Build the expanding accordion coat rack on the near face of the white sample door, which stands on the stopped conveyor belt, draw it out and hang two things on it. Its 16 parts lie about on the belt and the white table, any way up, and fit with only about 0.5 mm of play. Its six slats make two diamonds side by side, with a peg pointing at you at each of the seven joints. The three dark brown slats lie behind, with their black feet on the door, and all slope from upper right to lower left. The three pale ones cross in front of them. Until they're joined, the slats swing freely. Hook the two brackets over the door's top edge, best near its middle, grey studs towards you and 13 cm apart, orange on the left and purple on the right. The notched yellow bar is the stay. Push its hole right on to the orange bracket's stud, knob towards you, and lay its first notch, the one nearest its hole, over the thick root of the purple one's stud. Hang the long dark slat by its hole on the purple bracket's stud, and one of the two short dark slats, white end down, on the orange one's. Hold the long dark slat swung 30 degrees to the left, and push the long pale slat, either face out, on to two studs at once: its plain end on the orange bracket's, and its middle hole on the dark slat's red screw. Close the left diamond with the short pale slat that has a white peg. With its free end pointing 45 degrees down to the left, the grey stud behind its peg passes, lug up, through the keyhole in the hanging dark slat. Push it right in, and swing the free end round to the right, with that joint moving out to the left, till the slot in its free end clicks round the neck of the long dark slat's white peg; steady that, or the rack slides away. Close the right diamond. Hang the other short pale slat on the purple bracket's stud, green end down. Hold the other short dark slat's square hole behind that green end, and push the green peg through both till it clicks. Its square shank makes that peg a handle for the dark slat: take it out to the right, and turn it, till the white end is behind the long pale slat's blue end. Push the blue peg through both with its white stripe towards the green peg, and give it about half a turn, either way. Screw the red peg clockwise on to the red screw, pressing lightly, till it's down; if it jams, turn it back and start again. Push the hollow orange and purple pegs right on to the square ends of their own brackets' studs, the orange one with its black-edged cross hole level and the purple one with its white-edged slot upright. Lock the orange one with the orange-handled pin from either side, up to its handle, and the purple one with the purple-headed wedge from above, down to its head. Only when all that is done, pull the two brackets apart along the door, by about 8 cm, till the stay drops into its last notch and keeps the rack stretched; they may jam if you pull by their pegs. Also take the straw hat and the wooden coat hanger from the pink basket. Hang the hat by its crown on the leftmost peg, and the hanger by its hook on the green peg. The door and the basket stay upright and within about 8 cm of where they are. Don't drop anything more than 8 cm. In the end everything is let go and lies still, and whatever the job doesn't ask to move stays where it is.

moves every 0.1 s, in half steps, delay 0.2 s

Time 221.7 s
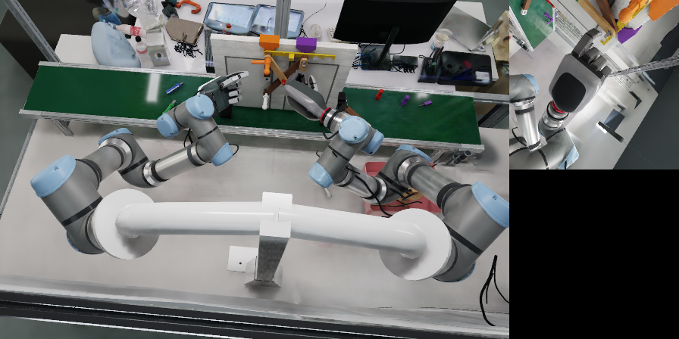C566 R547768457518550585403496522043 L494768462570450552509577563031

R640574479477518511500
R646566483478520515500
R650560498478526522500
R649558512478528524500
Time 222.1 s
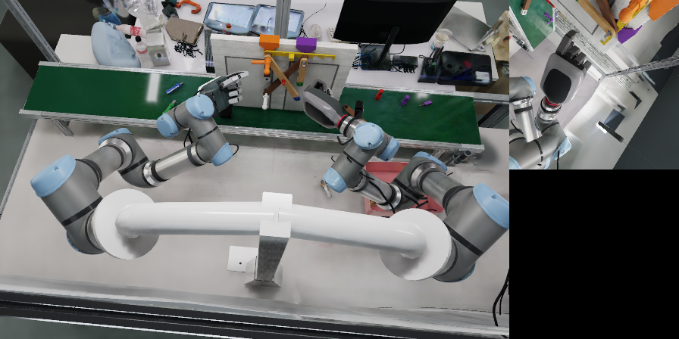C566 R569780453521562576405494532043 L494768462570450552509577563031

R648558537479530520500
R642556550482530516500
R637556565483530510500
R636554569484528508500
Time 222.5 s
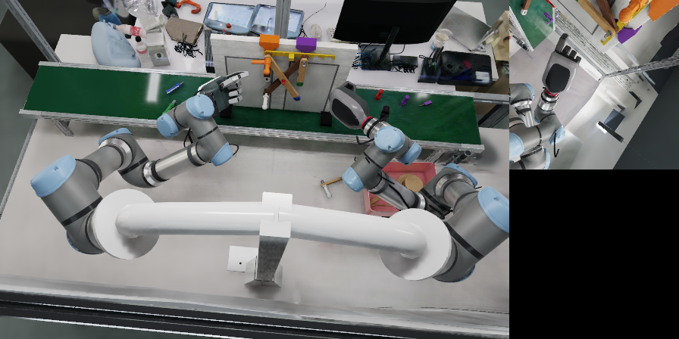C566 R595790458526574563414488549043 L494768462570450552509577563031

R639550574483526504500
R639548574483526502500
R639546574484526500500
R637546573484526500500
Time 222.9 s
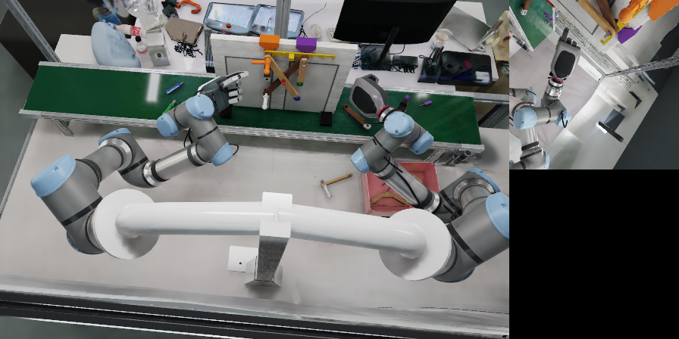C566 R619800470532581550424491564043 L494768462570450552509577563031

R634550577483526502500
R627554581483528504500
R618564585486528509500
R611572588487528513500
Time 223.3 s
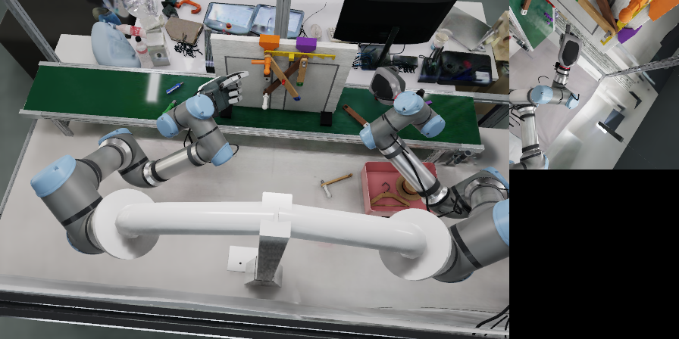C566 R643809484539585535436498577044 L494768462570450552509577563031

R605584580488528516500
R604590576490528516500
R583576550493522513500
R566558534496516509500
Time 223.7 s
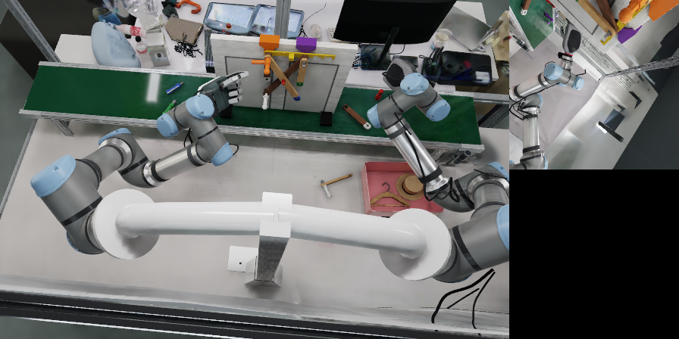C566 R663824498536591521451500587044 L494768462570450552509577563031

R532526514497506505500
R515510508
R500496502
hold
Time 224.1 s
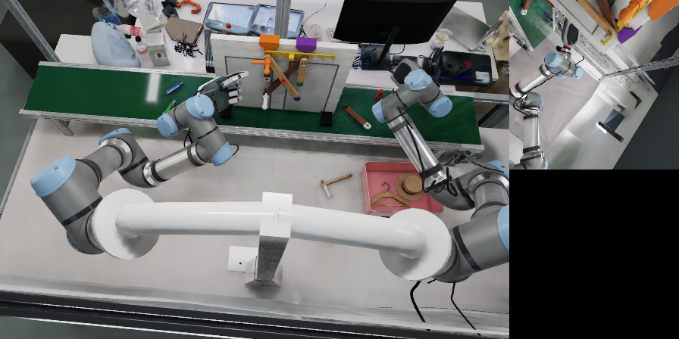C566 R671831502533593516457500590044 L494768462570450552509577563031

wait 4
R501506488
R500510475
R504522449500502498500
R503534435
R505544442
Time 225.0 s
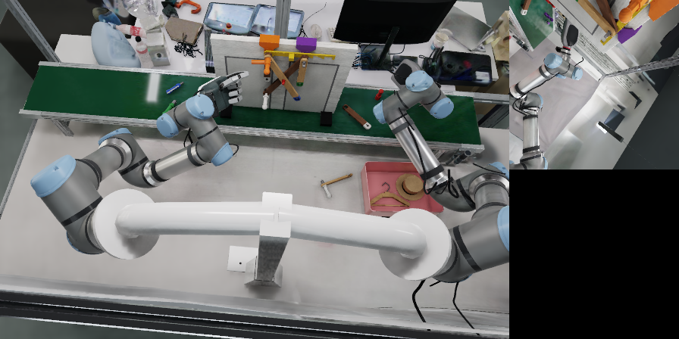C566 R671832499533593517457499590044 L494768462570450552509577563031

R505550462
R506554483
R504554493
R502544499
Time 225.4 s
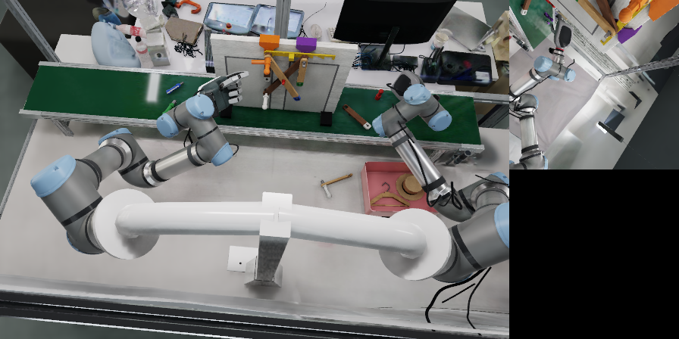C566 R672840491534593517457499590044 L494768462570450552509577563031

R502536499
R502520499
R501512496
R501506496
